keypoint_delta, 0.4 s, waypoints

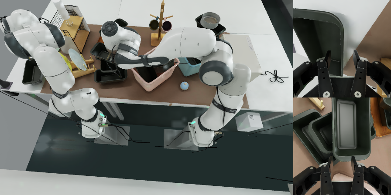R -200 710 624, -16 92 36, 41 -27 87, 43. L -843 862 719, -19 90 -39, 93 29 21, 49. Camera 951, 1 91 42, 100 -1 0

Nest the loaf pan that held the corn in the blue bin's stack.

R458524503491498501493493509 L500500500
